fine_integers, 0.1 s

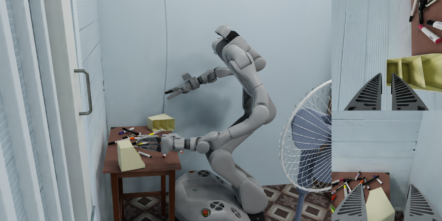R 329 -254 236, 92 1 -40, 1 -100 0, 119. L 539 304 147, 99 -17 0, 0 -1 -100, 26. Camera 559 1782 870, -10 -93 -34, -99 11 0
32865,-25430,23616,-26243,-147,-17157,11920,53883,30399,14729,-11358,13301,-13422,2593

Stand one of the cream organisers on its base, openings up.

32865,-25429,23615,-26243,-147,-17157,11902,54186,30540,14700,-11227,13333,-13399,2646
